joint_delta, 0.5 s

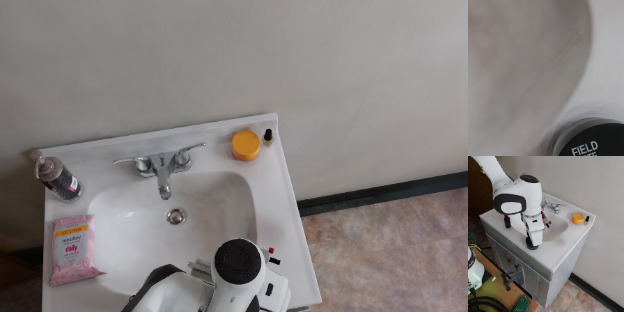R joints -50 -15 30 -170 19 158 40, 290 -134 31, 0 -1 -100, -54 -84 1, 84. Camera 169 -103 949, 44 -9 -89, -22 -98 0

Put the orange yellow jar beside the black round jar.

R515411484545508390499501
